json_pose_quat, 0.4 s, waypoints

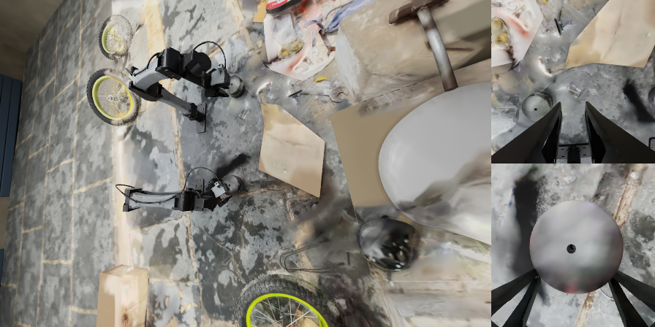R 227 -207 51, 27 30 -91, 53 -84 -12, 97. L 341 234 239, 34 -2 -94, -4 -100 0, 35. Camera 734 -173 842, -44 11 -89, 90 1 -44
{"right": {"position": [0.227, -0.207, 0.051], "rotation": [0.112, -0.943, -0.259, -0.175], "gripper": 0.097}, "left": {"position": [0.341, 0.234, 0.239], "rotation": [0.006, 0.985, -0.022, 0.172], "gripper": 0.035}}

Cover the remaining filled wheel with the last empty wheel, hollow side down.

{"right": {"position": [0.227, -0.208, 0.050], "rotation": [0.112, -0.944, -0.258, -0.173], "gripper": 0.098}, "left": {"gripper": 0.036}}
